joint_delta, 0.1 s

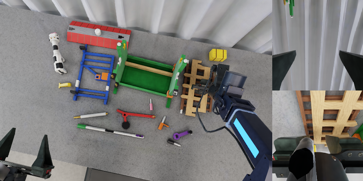R joints -4 141 88 -6 -3 -3, 540 -280 50, 51 2 -86, 0 100 2, 38. L joints -3 4 0 -2 -1 -3, 246 248 290, 100 -2 -9, 2 100 -5, 86. Camera 311 -16 768, 21 3 -98, 18 -98 1

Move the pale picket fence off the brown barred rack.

R499527515506497502502
